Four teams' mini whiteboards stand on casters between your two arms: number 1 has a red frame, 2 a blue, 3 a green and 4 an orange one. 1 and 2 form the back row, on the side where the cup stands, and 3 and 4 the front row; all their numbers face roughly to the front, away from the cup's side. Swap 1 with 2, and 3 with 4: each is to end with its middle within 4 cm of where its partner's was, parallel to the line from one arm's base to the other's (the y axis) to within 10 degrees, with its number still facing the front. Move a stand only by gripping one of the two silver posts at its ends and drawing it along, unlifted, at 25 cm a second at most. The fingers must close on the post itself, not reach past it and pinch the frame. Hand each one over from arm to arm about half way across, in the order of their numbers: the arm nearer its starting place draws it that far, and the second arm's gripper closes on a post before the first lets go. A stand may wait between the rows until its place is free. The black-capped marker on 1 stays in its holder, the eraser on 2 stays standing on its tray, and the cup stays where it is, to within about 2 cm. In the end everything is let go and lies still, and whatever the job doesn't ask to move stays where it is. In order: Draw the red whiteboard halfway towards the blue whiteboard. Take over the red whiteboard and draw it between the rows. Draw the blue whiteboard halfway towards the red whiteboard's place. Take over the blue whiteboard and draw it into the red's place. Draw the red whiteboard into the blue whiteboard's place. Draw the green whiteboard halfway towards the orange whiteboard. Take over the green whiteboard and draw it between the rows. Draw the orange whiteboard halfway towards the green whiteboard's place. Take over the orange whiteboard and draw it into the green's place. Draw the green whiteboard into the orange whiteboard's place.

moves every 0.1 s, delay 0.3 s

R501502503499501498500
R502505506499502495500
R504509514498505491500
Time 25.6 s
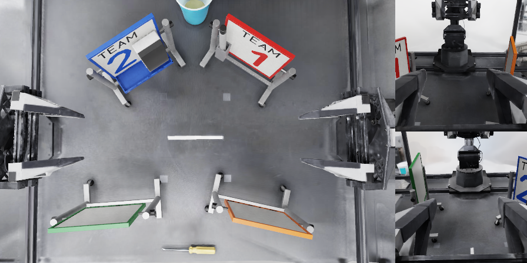C589 R539601248400497497496503600058 L459601249600497499499496400057

R506512521496508487500
R507512524495510485500
R507510525494511484500
R508509525495511484500
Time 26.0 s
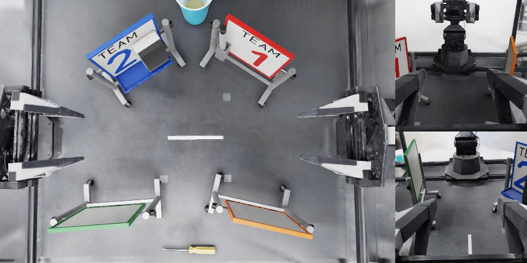C589 R540606250400506499499504600058 L459601249600497499499496400057

R508509524495512484500
R510508524495512484500
R510508524497511484500
R511509524497511483500
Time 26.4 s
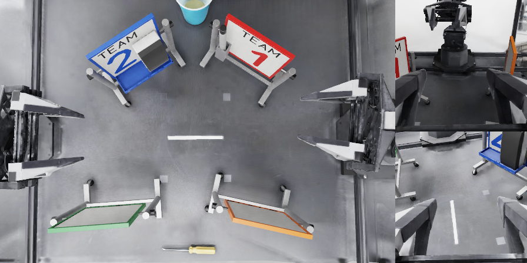C589 R542613259405528510513509599058 L459601249600497499499496400057

R511510524496512483500
R511509523495512483500
R511509523496512483500
R510509523496512484500
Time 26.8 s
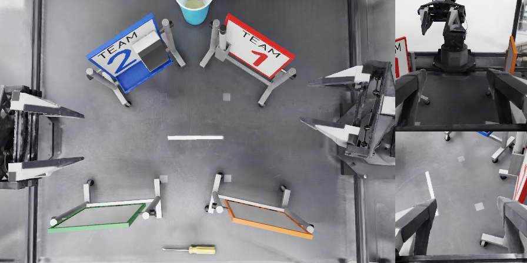C589 R546618266415549521528508596058 L459601249600497499499496400057

R508510522496512484500
R504505516497508490500
R500504513497507492500
R498504512497506492500
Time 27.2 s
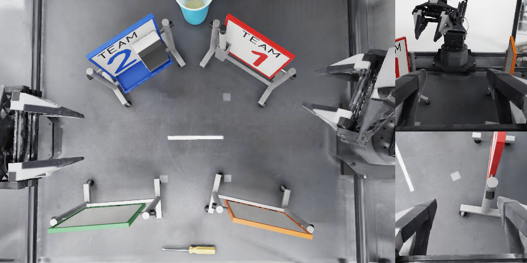C589 R550624273431567528542505591058 L459601249600497499499496400057

R498505512497506492500
R498503511498506494500
R497501509499505496500
R495500508499504497500
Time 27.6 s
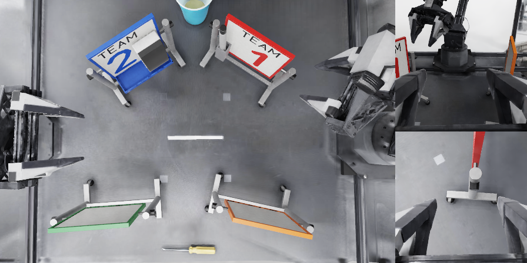C589 R551629277443577530548502587058 L459601249600497499499496400057

R494500507499503498500
R494499506499503498500
R495499507499503499500
R496497505
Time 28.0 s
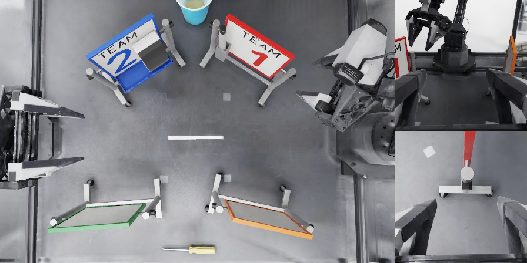C589 R551632279451582530552500585058 L459601249600497499499496400057

R497494504
R497493504
R497492504
R497492503
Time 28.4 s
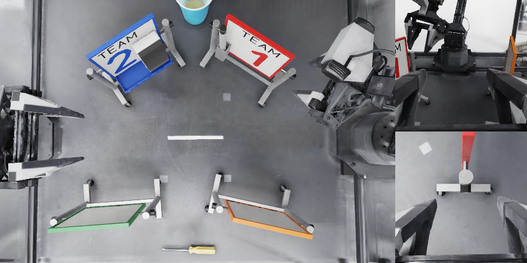C589 R550634280454584530553499585058 L459601249600497499499496400057

R497492503
R498494503
R499496502
R499496501
hold
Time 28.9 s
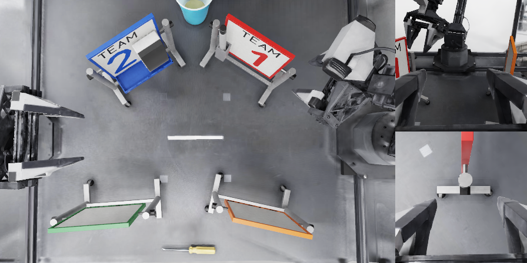C589 R550633280454583530554500584058 L459601249600497499499496400057

hold
hold
hold
R497508501
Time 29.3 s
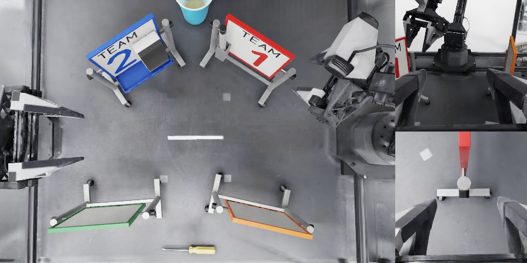C589 R549632281453583531555500584058 L459601249600497499499496400057

R493515503
R490521505500501499488
R492527506500501498488
R495522505500501498480
R498517503500500498486
R501512502500500498478
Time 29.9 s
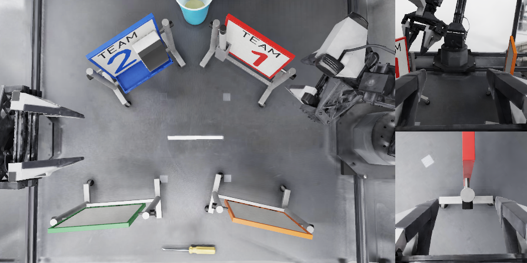C589 R546635282452582531555501583051 L459601249600497499499496400057

R502510501500500498484
R503508500499500498472
R504508499499500498479
R504507499500500498488
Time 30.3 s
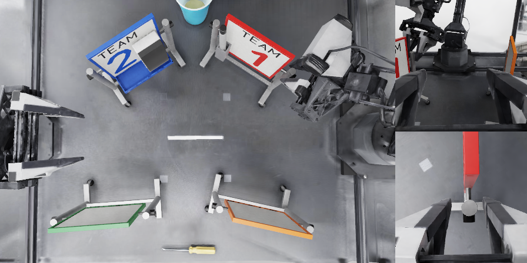C589 R544638283452582531555501583026 L459601249600497499499496400057

R504507499500499498488
R504506497500498498488 L501502500500500502500
R504506494500498498490 L502504500500500504500
R503507487500496498490 L505509500500500509500
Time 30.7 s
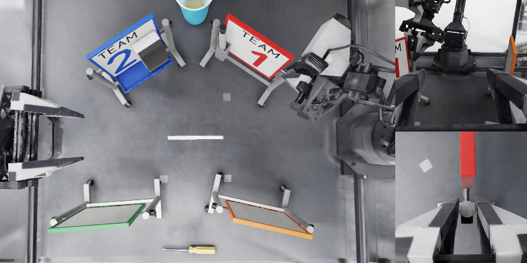C589 R543639284452582531556501583014 L459601249600497499499496400057

R502506480500493498490 L508512500500500512500
R500506473500490498490 L510512500501500514500
R498507469500489497490 L511510500501500515500
R496506470500489498490 L511511500501500515500
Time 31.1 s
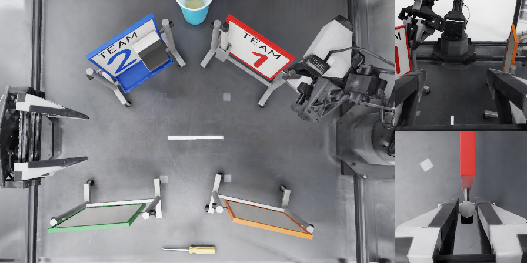C589 R544639282451582531555501583014 L460605249600505499499496400057

R494507470500488498490 L511510501501500515500
R492507472500488498490 L510510501501500515500
R491507473500488497490 L510510501501500515500
R487506474500488497490 L509510502501500515500
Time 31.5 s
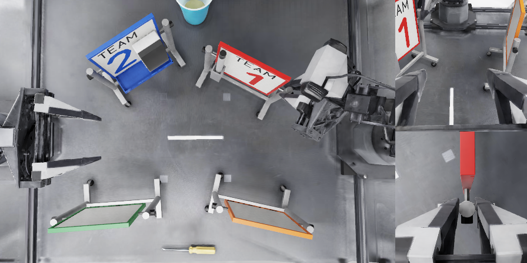C589 R541639272447582524544501590014 L463614249596528498499496400057

R485507476500488497490 L509510502501500515500
R483506477500488497490 L509509502501500515500
R482506478500488498490 L510509502501499515500
R481507479500488498490 L510509503501499515500
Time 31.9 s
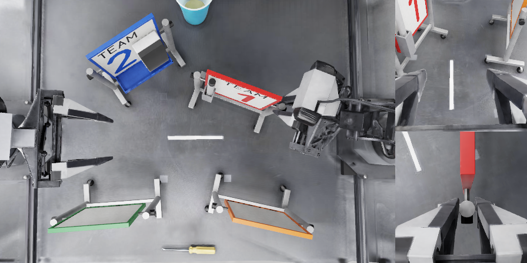C589 R537639264445581517532501595014 L466621248588547498499497400057

R480506480500488498490 L509509502501500515500
R478506481501488497490 L509508501501500514500
R479507483501489497490 L509506501501500513500
R486507487500492497490 L507501501500500508500
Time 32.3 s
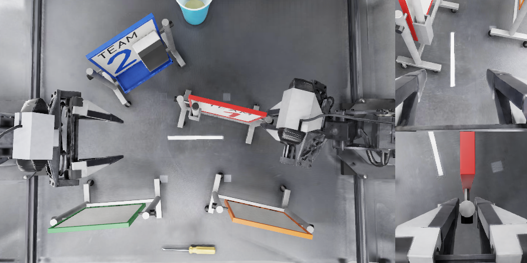C589 R531639258443581511521502598014 L468627249578563499500498400057

R489507489500493497490 L506498501500500506500
R491507490500494497490 L506498501500500505500
R491507491500494497490 L506497502501500504500
R493507491501495498490 L506495502501500503500
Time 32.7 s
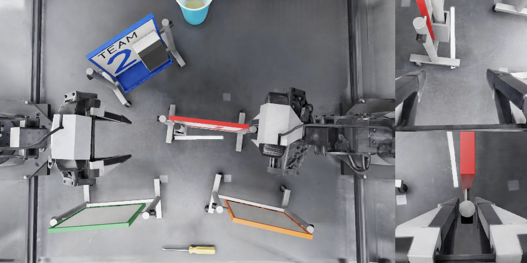C589 R523639253442581505511501599014 L469632249566575499500498400057

R494507492501495498490 L505495501500500503500
R497507494501496497490 L505493501
R497507494501496497490 L505493501501500500500
R497506494501496497490 L505494502501500501500
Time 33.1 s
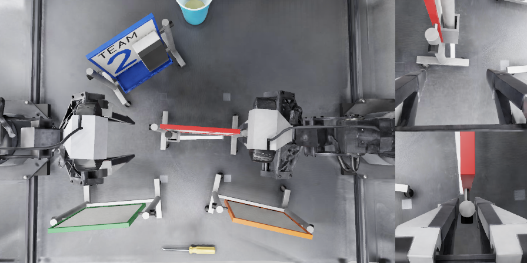C589 R519639251442581502506502600014 L470635249558581499501498400057

R496507493501495497490 L505495501501500502500
R498507495501496497490 L504494501
R501507496500497497490 L504491501
R503507496500498498490 L503490501
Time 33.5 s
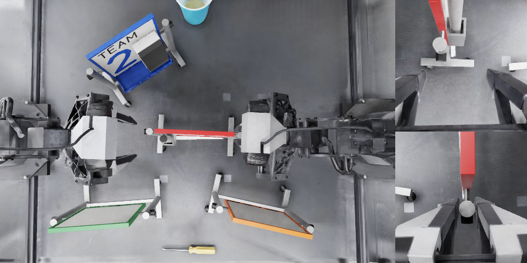C589 R517639250442581501504502600014 L470637249555584499500499400057

R503507497501498498490 L504489501
R503507498501498498490 L503490500
R504507498501498497490 L503489500
R504507498501498497490 L502491500
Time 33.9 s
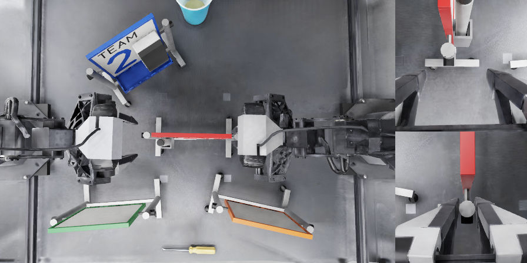C589 R516639249442581500502502600014 L470638249553585500500499400057

R503507498 L502493500
R503507498 L501496501
R503507498 L500498500
R503507498
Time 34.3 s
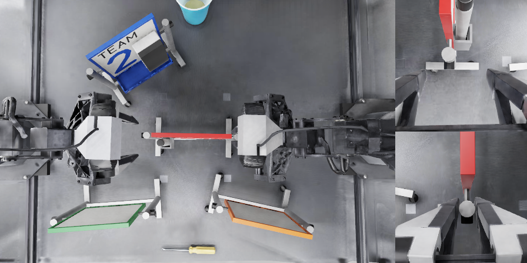C589 R516639249442581500502502600014 L471636249555584500501499400057

R504507498
R503507498
R503507498
R503507498 L504508502
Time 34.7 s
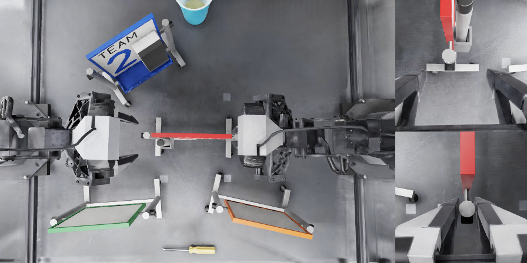C589 R516639249442581500502502600014 L471635249555583500501499400057

R503507498 L509515505499501500500
R504506498 L512523507500502501488
R504507498 L512527508500501502488
R504507498 L509523506500500502480
R504507498 L505517503500500502486
R503507498 L501512503500500502479
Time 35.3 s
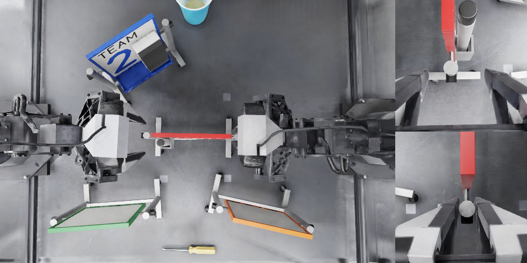C589 R516639249442581500502502600014 L476639250557582498498499400046

R504507498 L499509503500500502485
R504507498 L498507503500499502472
R504507498 L498507503500499502479
R504507498 L498507502500500502487
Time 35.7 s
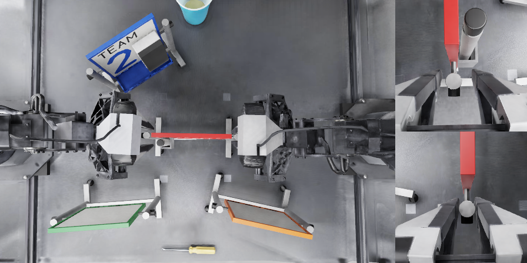C589 R516639249442581500502502600014 L478641250557582498498499400025

R504507498 L498507502500499502487
R504507498 L498506501500499502487
R504507498 L497506501
R504507498 L497506501
R504507498 L497506501
R504507498501499498522 L497506501
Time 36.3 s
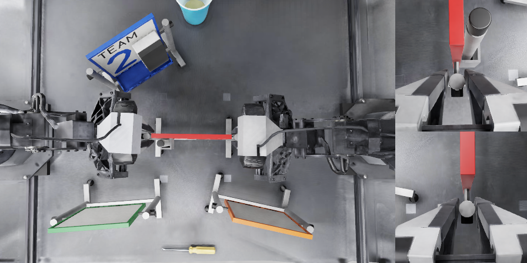C589 R516639249442581499501502600014 L478642250556583498498499400014

R504507498501499498522 L497506501
R503506498500499498540 L494506501
R501499497500499500526 L491506502
R500498497499500500514 L482506501500498502490
R500498498 L473506501500496502490
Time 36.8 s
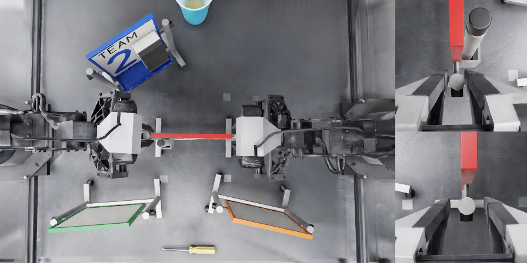C589 R517641250444583500501500600037 L478642251556583498498499400014

R499497499 L464506496500496502490
R499498500 L459505491500497502490
R499498500 L458505487
R499498500 L461506487
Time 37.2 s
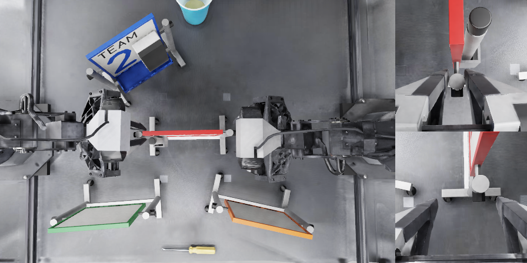C589 R518641249445584500500501600056 L471642252557582501503499400014

R499498500 L470506491
R499498500 L475505495
R499498500 L478505499
R499498500 L480505500500502502490
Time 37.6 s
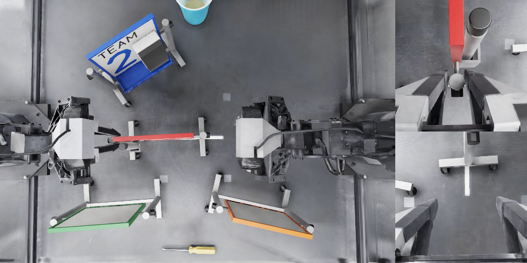C589 R518641249445584499500501600056 L460642248556583502505499400014

L483506501
L486505501
L490504501
L490505503500501501490
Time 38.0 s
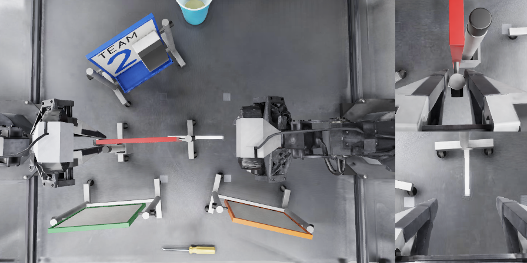C589 R518641249445583499500501600056 L453642248557582501503499400014

L491504504
L490505505500501502490
L492505504
L494505503500501502535
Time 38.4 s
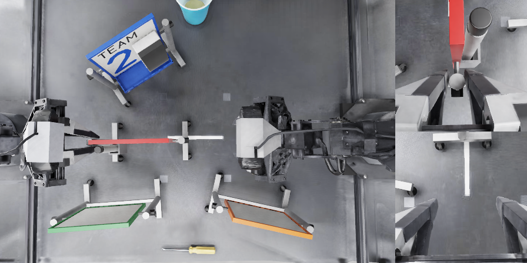C589 R518641249445583499500501600056 L450641248557582500502499400014

L496505502500501502535
L498504501500500502528
L499503501501500501509
L499502500
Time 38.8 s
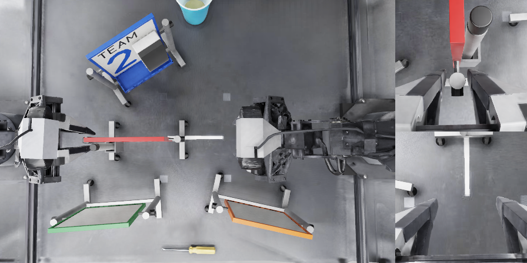C589 R518641249445583499500501600056 L448642249556583499501499400039

L499502500
hold
hold
L496495499499500500509
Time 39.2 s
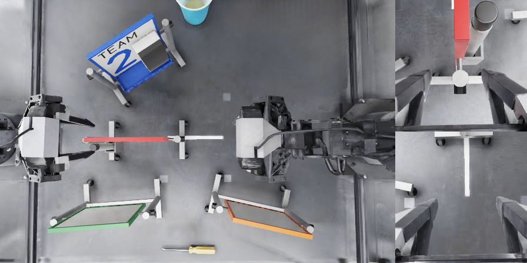C589 R517641249445583499500501600056 L447642249556583500501499400047

L492489499499500500509
L482476502498497500506
L475462505497494499500
L477457513498487499500
L481458522498482499500
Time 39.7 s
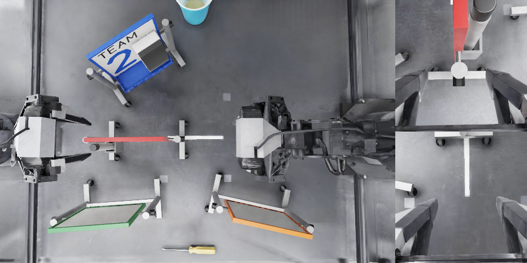C589 R517641249445583499500501600056 L445641249554584499501498400055

L495468530500480500500
L506477535502480501500
L515489539503480502500
L519498540504482503500
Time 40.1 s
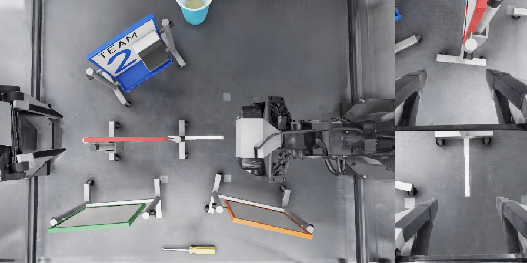C589 R517641249445583499500501600056 L437628255554584506519495402056

L516500532503486502500
L509504529502488500500
L504506526501489498500
L501508526501489498500
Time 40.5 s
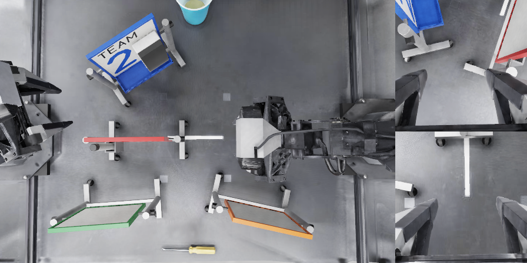C589 R517641249445583499500501600056 L441627266549585519537499407056

L499510522501491500500
L499509516501493500500
L500508513500495500500
L502507511500496499500
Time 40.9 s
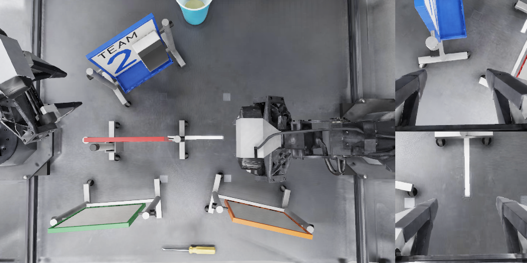C589 R517641249445583499500501600056 L442629274547584525548500412056

L502507510500497499500
L502506509500497499500
L502506508
L503506509501498499500
